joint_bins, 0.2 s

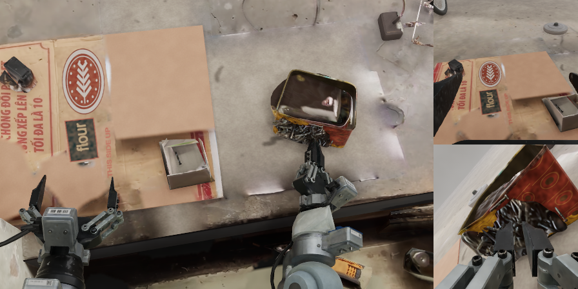R joints -71 77 -2 77 56 43 18, 495 -196 64, 95 -24 -19, -31 -70 -65, 12. L joints 102 -73 -33 -127 -12 12 1, 418 223 263, 95 -13 -28, -15 -99 -4, 101. Camera 108 53 1078, 38 -5 -92, -14 -99 0

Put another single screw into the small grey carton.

129 129 130 127 128 126 127 30 128 128 128 128 128 128 128 255
